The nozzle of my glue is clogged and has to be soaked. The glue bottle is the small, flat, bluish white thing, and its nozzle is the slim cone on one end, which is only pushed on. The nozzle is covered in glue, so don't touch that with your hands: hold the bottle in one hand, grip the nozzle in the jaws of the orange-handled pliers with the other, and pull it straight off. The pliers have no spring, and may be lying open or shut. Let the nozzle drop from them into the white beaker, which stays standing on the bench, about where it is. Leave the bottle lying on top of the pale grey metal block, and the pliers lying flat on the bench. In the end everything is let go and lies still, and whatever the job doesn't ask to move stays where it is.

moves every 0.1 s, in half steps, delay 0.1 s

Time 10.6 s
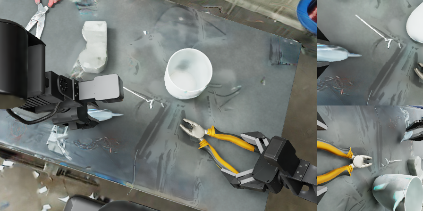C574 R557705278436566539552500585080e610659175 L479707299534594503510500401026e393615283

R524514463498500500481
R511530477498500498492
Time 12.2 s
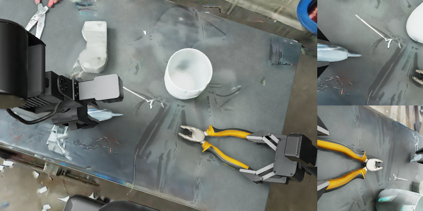C574 R564708279428567519525500597071e613659185 L479707299534594503510500401026e393615283

R460486523500500500522
R455504527500498500522
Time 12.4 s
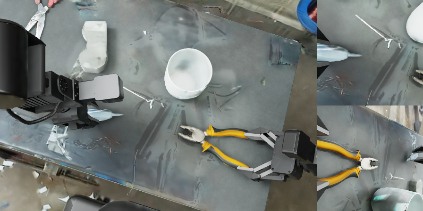C574 R562706281428567519526500597074e612659186 L479707299534594503510500401026e393615283

R455512525502498502528
R461514525500500502517
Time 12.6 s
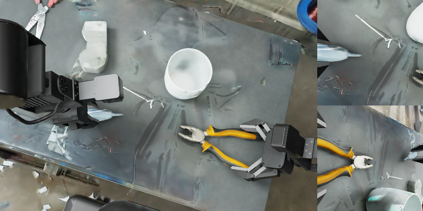C574 R557707283428567519525500597093e611662189 L479707299534594503510500401026e393615283

R479508512500500500510
R493500505
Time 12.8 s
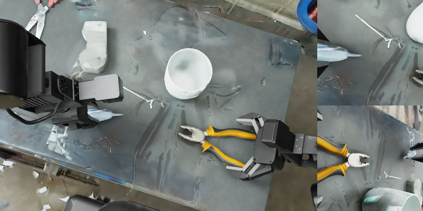C574 R554708285428567519525500597104e609664191 L479707299534594503510500401026e393615283

hold
hold
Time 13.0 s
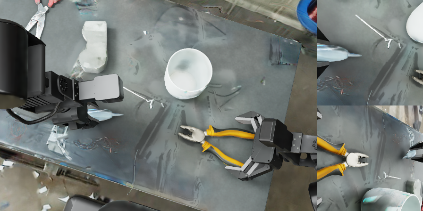C574 R553708286428567519525500597106e609664192 L479707299534594503510500401026e393615283

hold
R502504500500504500500 L518502500500506500490
R504506500500508500500 L534504502500512500490
R504514498498506500500 L579508501500526500490
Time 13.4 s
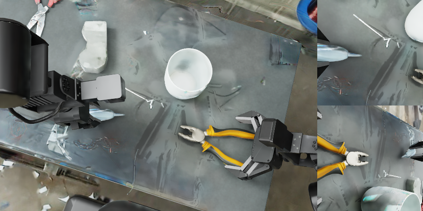C574 R554709286428567520527499596106e609664191 L481707300534594502508500400026e395615285

R502518496 L613512499500536500490
R502522498 L618514496500536498490
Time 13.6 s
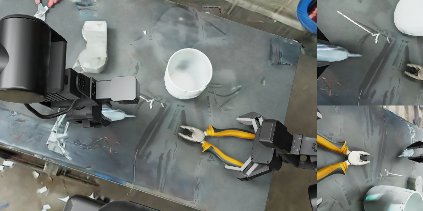C574 R554710286429567521528500596106e608664190 L489708300534594499498500400026e402615291

R500524498 L604514496500534500490
R500522498 L570518494500522500490
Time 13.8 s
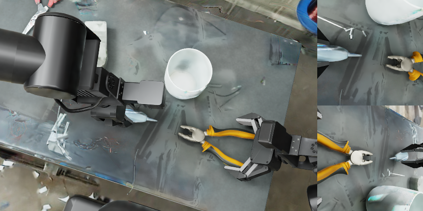C574 R554712286429567521528500596106e608665190 L501709300534594495485500401026e413615297

R500520498 L545518491500512500490
R500514498 L517514492
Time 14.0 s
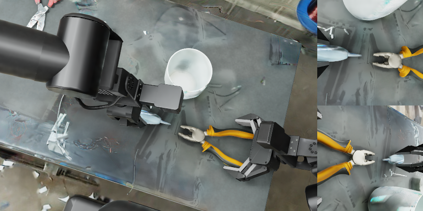C574 R554714286429567521528500596106e608665190 L507710300533594493479500402026e420616300

R498506498 L507506493
L502504498
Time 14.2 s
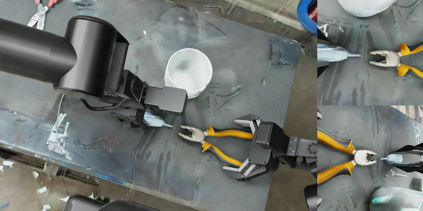C574 R554715286429567521528500596106e607666190 L509711299533594492477500403026e422617301

L502504498
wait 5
R502500500 L507500495
L515500492
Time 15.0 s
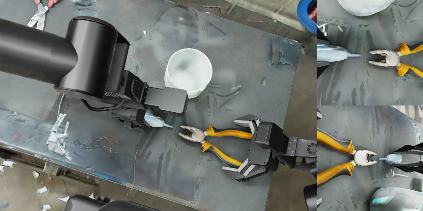C574 R554715286429567521528500596106e607666190 L509711299533594492477500403026e422617301

R504498498 L521498490
R504496498500502500500 L523498491
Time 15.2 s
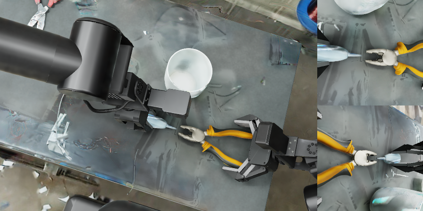C574 R554715286429567521528500596106e607666190 L511712298533594492477500403026e424617302

R506494499502502500494 L523498491
R504494500502502500494 L523500491
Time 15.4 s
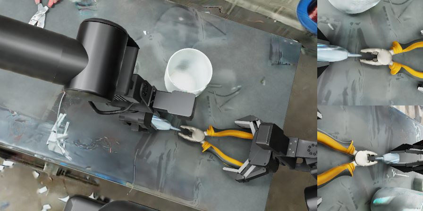C574 R554715285429567521529500596106e607665190 L513711297533594492477500403026e426618302

R504496500500500500494 L521500494
R502496500 L519500494
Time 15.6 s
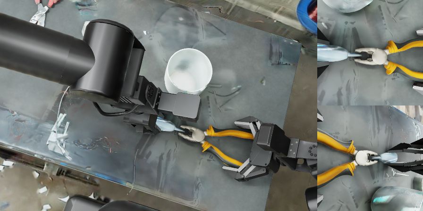C574 R555714285429567522530500596101e607665189 L516711297533594492477500403026e428618303

R506494499500500502489 L510500497
R512490499500500502489 L502498498
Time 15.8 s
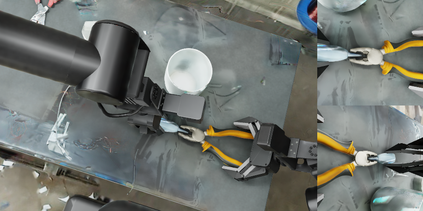C574 R555714285429567522529500596099e608665189 L517711296533594492477500403026e430619303

R514490498500500500480 L500498500
R512492497500500498486 L500498500
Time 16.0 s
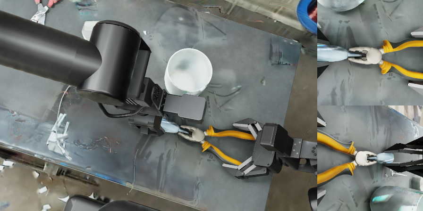C574 R556713285428566522529500596089e608665189 L518711296533594492477500403026e430619303

R510494499500500500460
R510496499500500500460
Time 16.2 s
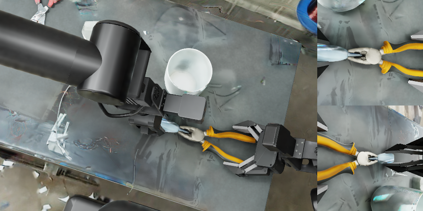C574 R557712285429567522529500596079e609664189 L517711296533594492477500403026e430619303

R506498499500502500460
R502500500500502500460
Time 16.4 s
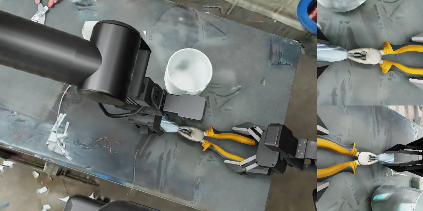C574 R557712284429567522529500596072e609664189 L517711296533594492477500403026e430619303

R502496500500500500460 L500494498
R502490502500500500460 L500490498
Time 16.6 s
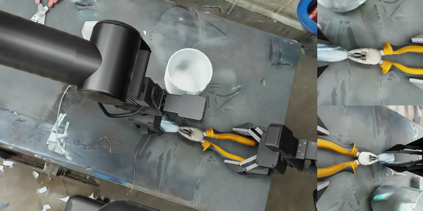C574 R557712284429567522529500596071e609664188 L517711296533594492477500403026e430619303

R502486502500500500460 L498486500
R502484504 L496486502
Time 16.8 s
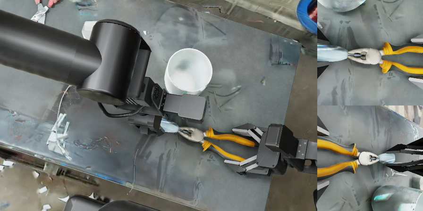C574 R557712284429567521529501596070e609664188 L517711296532594492477500403026e430618303

R502484504 L487488506
R502486504 L479492508
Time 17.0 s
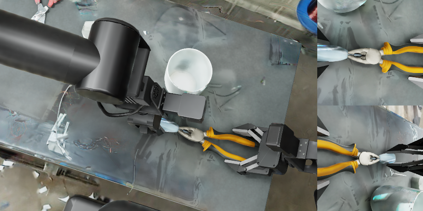C574 R557711284428567521529501596068e609663188 L517709296533594492477500403026e429617303

R505492506 L471496511
R507496505 L465502514
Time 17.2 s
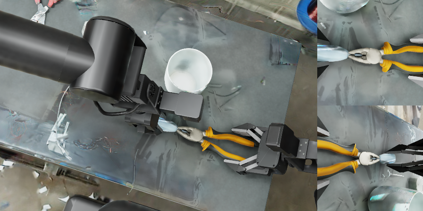C574 R556710284428566521529501596068e609663188 L515708296534594491476499403026e427617302

R506496503 L466502516
R502494504 L469500514
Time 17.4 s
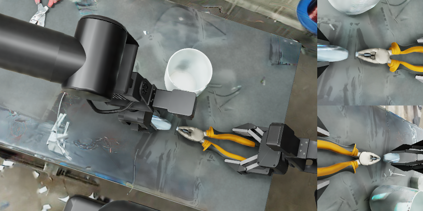C574 R557710284429567521529501596068e609663188 L512708297533594491477499403026e424616302

R502494504 L473500511
R500494502 L477502509
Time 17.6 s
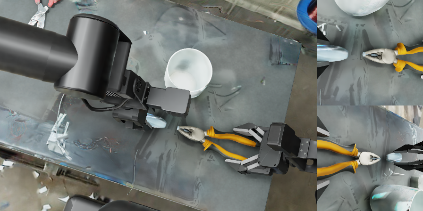C574 R557710284429567521529501596068e609663188 L509708298533594492477499403026e421616301

R500496502 L487500508
L494500505
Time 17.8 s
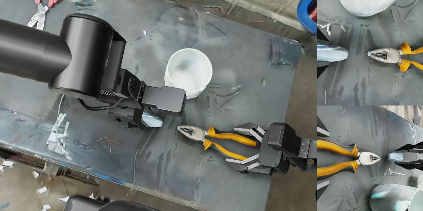C574 R558710284429567522529501596068e610663188 L507708299533594492477499403026e420616300

L498500504
hold
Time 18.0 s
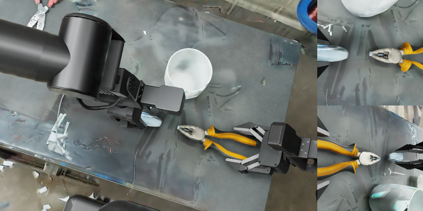C574 R558709284429567522529500596068e610663188 L507708299533594492477500403026e419615300

L498500504
L498500504
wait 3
R500490504 L489494513
R501482506500500498490 L479488525
R502458516500500496490 L454474556
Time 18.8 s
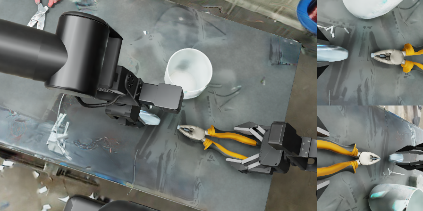C574 R558708285429567521529501596068e610663189 L505708300533594491476499403026e418615299

R503440522499500494490 L436462578
R502416532501500492490 L421458600
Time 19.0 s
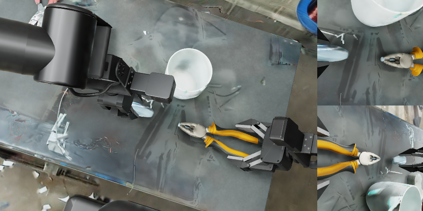C574 R558706285429568521529502596068e610662190 L502706304533594491475499403026e415613298

R502404536501500492490 L415462604
R501396540503498492490 L410474609
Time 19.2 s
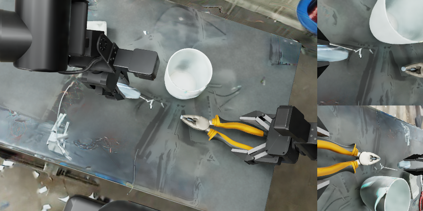C574 R558696289432570520530502595068e612660195 L492701316533594491475499403026e407610294

R501396540501498490490 L410482607
R503414558500500486490 L434508576
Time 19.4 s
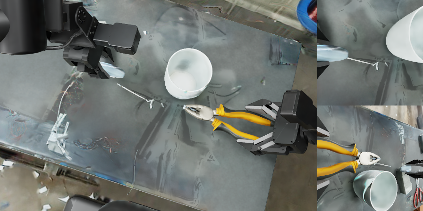C574 R558685292434572519529501596068e613658202 L483698327533594491475499403026e403609291

R505430578500500484490 L461530547
R505466582498500484490 L483534514
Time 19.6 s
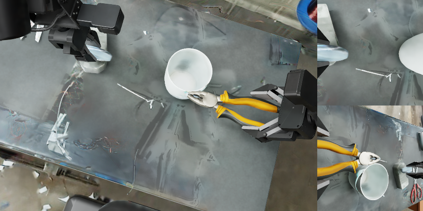C574 R559679296436575519529500596068e614656208 L478698334533594493477501403026e401609290

R505490580500500484490 L494530501
R504506554499500490490 L502518498500502500518
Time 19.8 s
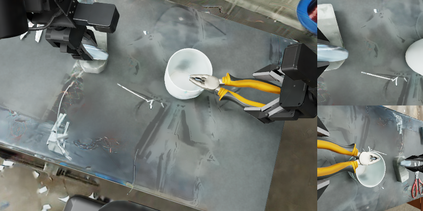C574 R559675306442579518529499596068e613652220 L476702336533594492477500403026e401611290

R502504534499500494490 L502512498498500500518
R504504516 L502506498498500500516
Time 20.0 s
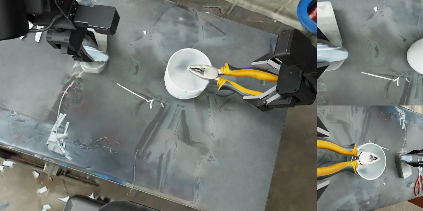C574 R559675310444581518528499596068e612651224 L476703335533594492477500403027e401611291

R501500506 L502504498500500500505
L502502498
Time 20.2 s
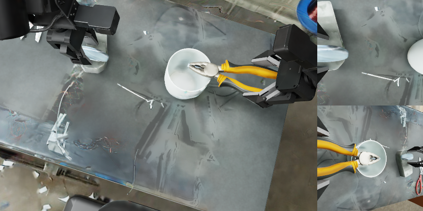C574 R559675312445581518528499596068e611650226 L476704336533594492477500403043e402611291

L502502498
R502504502
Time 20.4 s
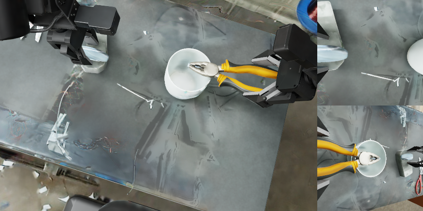C574 R559675312445581518528498596068e611650226 L476704336533594492477500403043e402611291

R502504502
hold
hold
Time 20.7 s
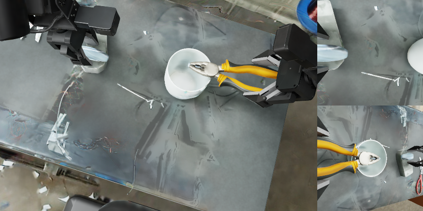C574 R560675312445582518529499596068e611650226 L476704335533594492477500403043e402612291

hold
L502484500
L502468500
L532436494499502488494
